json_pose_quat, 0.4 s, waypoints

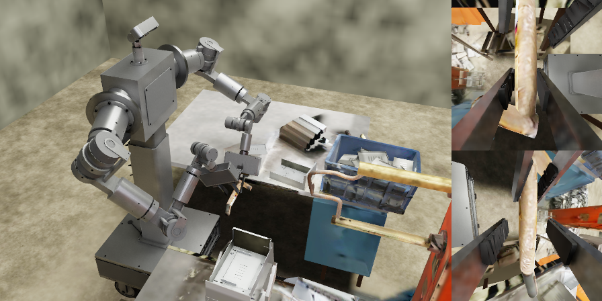R 383 -68 163, 42 27 -87, 90 1 44, 50. L 395 -18 140, 0 -49 -87, -100 0 0, 26. Camera 864 -1474 1404, -28 78 -56, 94 34 0
{"right": {"position": [0.383, -0.068, 0.163], "rotation": [0.062, 0.658, 0.707, 0.251], "gripper": 0.050}, "left": {"position": [0.395, -0.018, 0.140], "rotation": [0.179, 0.683, -0.685, 0.182], "gripper": 0.026}}

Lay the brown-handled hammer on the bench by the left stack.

{"right": {"position": [0.376, -0.072, 0.178], "rotation": [0.062, 0.658, 0.707, 0.252], "gripper": 0.038}, "left": {"position": [0.395, -0.018, 0.141], "rotation": [0.182, 0.684, -0.682, 0.183], "gripper": 0.000}}
